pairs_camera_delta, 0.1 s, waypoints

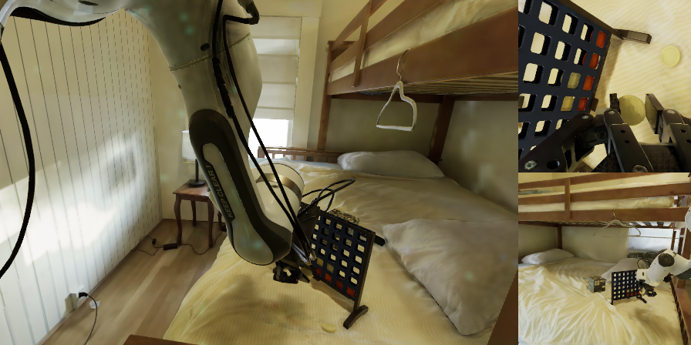R 118 251 630, 56 70 44, -45 70 -55, 30. Camera 640, 4 -96 -28

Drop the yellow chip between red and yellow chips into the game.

position x=+2 y=-42 z=-33 rotation rx=+9.8 ry=+11.3 rz=+10.7 grip=-30
